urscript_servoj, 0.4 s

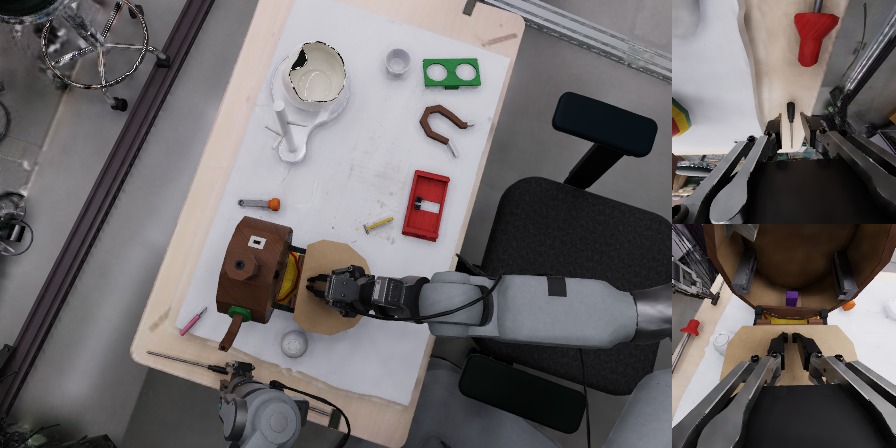R joints 97 -23 -155 125 61 -34 7, 437 -220 83, 63 34 -70, 47 -88 0, 20. L joints -26 -77 88 -99 21 30 71, 466 29 16, 40 19 -90, -43 90 0, 26. Camera 399 -233 1037, 8 -11 -99, -78 -62 1
servoj([1.7006, -0.4001, -2.7053, 2.1741, 1.0704, -0.5849, 0.1223]) # right
rq_move(204) # right
servoj([-0.4558, -1.3384, 1.5330, -1.7212, 0.3727, 0.5231, 1.2426]) # left
rq_move(190) # left

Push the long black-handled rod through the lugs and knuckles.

rq_move(255) # right
servoj([-0.4353, -1.3374, 1.5441, -1.6940, 0.3801, 0.5089, 1.2214]) # left
rq_move(189) # left
